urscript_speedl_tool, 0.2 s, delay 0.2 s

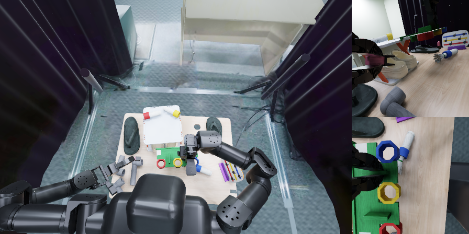R 72 1037 243, 0 100 -2, -100 0 -5, 8. L -248 1083 246, 76 34 55, -38 92 -4, 18. Camera 1233, 1 90 44, 100 -1 0

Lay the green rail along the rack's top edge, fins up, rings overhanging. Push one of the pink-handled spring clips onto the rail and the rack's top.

speedl(in_tool([-0.080, 0.094, -0.023, 0.03, 0.02, -0.02]), a=5) # right
rq_move(255) # right
speedl(in_tool([-0.086, -0.025, 0.054, 0.46, 0.01, -0.23]), a=5) # left
rq_move(255) # left
